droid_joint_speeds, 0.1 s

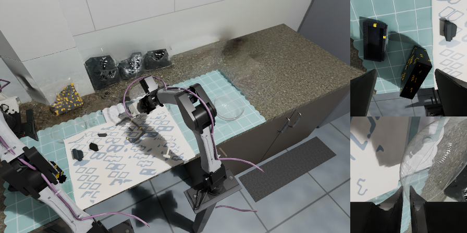R joints 10 116 79 -18 0 -91, 507 -176 60, 57 10 -82, 80 16 58, 9. L joints 20 127 141 -88 10 28, 417 370 210, 33 -6 -94, -16 -99 1, 86. Camera -218 61 901, 55 -28 -79, -45 -89 0

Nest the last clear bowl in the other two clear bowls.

[-0.17, -0.51, 0.10, -0.63, -0.10, -0.13, 1.00, 0.00, 0.00, 0.00, 0.00, 0.00, 0.00, 0.00]
